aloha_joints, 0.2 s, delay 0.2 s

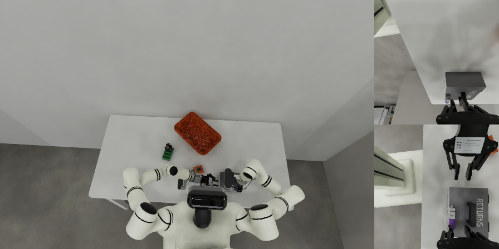R joints 27 86 -115 -120 56 105 -32, 219 -226 104, 0 2 -100, 100 -7 0, 29. L joints -42 -101 149 79 -109 -30 -107, 235 -104 100, -6 -80 -60, 100 -8 0, 20. Camera -90 48 1405, 48 1 -87, 0 -100 -1
[-0.734, -1.760, 2.596, 1.372, -1.901, -0.523, -1.860, 0.33, 0.476, 1.504, -2.001, -2.087, 0.972, 1.830, -0.552, 0.48]

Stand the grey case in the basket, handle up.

[-0.733, -1.760, 2.595, 1.370, -1.901, -0.524, -1.859, 0.33, 0.159, 1.379, -1.627, -1.671, 1.494, 1.533, -1.348, 0.58]
